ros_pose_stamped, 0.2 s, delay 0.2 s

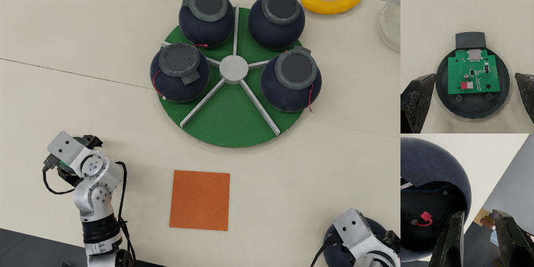R 249 -351 128, 51 -43 -75, 57 -48 66, 25. L 305 302 44, 30 69 -66, 92 -38 2, 75. Camera 140 -23 842, 32 7 -95, 21 -98 0
right_pose: {position: {x: 0.2495, y: -0.3513, z: 0.1282}, orientation: {x: 0.848, y: 0.393, z: 0.151, w: 0.322}}
right_gripper: {position: 0.0248}
left_pose: {position: {x: 0.3048, y: 0.3020, z: 0.0437}, orientation: {x: -0.756, y: -0.509, z: -0.346, w: 0.221}}
left_gripper: {position: 0.0750}

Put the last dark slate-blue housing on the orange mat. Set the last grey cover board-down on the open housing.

right_pose: {position: {x: 0.2620, y: -0.3607, z: 0.0942}, orientation: {x: 0.857, y: 0.383, z: 0.142, w: 0.314}}
right_gripper: {position: 0.0255}
left_pose: {position: {x: 0.3095, y: 0.3162, z: 0.0167}, orientation: {x: -0.758, y: -0.508, z: -0.343, w: 0.223}}
left_gripper: {position: 0.0759}
